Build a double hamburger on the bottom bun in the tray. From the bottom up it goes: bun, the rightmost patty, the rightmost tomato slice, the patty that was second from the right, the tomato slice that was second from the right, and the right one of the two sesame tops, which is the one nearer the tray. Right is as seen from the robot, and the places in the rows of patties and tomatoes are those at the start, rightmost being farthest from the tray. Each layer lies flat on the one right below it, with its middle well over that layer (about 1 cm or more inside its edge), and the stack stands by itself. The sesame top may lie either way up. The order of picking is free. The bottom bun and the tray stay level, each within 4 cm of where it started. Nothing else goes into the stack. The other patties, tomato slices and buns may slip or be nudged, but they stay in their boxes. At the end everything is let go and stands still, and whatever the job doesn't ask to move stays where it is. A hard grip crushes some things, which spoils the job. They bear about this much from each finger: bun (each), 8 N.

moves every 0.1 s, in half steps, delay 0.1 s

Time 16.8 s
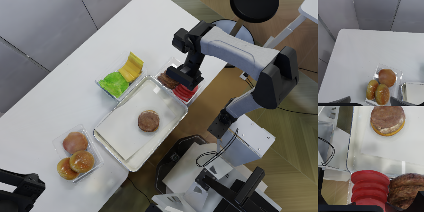C576 R528674313477585452422514562054 L413618228444569546563500578074

R498518482
R499516486
R503514490498502498509
R505514490498502498509
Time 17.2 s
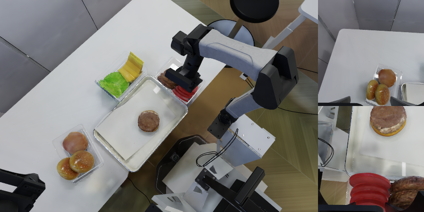C576 R528676312477585452423514562057 L413618228444569546563500578074

R507516493498502498508
R507516495
R507516495
R508516497
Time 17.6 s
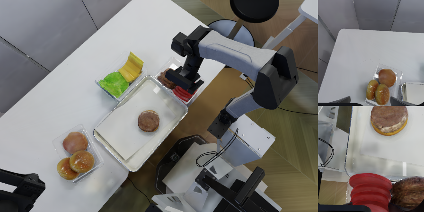C576 R528677312477585452423514562066 L413618228444569546563500578074

R506514497
R506512497
R504510496
R504510496
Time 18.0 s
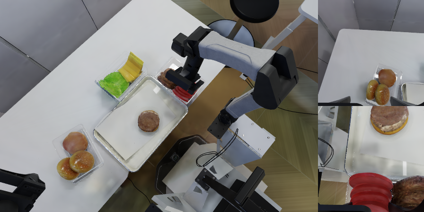C576 R528678312477585452423515562066 L413618228444569546563500578074

R504508496
R504508496
R504506496
R502504498
hold
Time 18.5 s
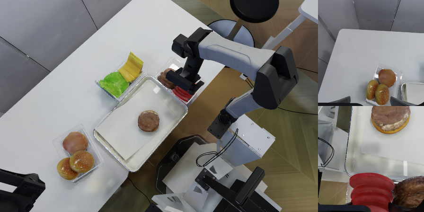C576 R529679312478584451423515562066 L413618228444569546563500578074

hold
R502500500500500498507
R502502500500500498507
R504504502
R505504507
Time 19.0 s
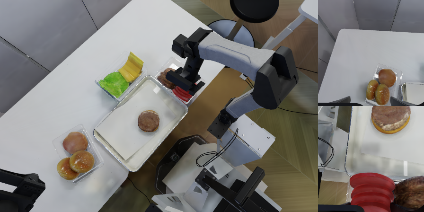C576 R529679312478584451423515562073 L413618228444569546563500578074

R507506507
R509508509
R507508509
R507508509
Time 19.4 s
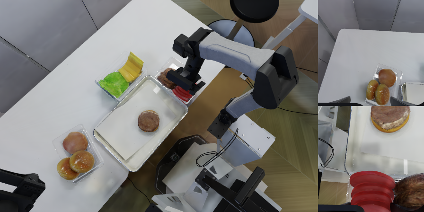C576 R529679312477584451424516563073 L413618228444569546563500578074

R507508509
R507508509
R507508507502496498495
R507508507502496498495
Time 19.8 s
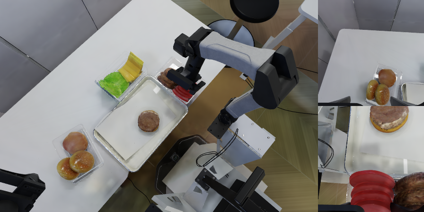C576 R529679312476584451424516564073 L413618228444569546563500578074

R505508509502494498495
R506506505502496498495
R504502502502498498495
R502500500500500498495
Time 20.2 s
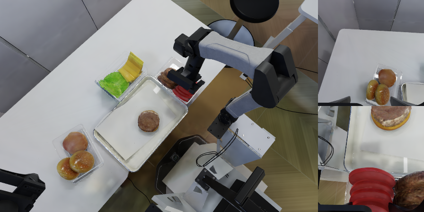C576 R530680313478584451423515562063 L413618228444569546563500578074

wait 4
R498492502
R496486502502502502500
R496486504
R496486504
R496486504
R496486504
R496486504
R496486504
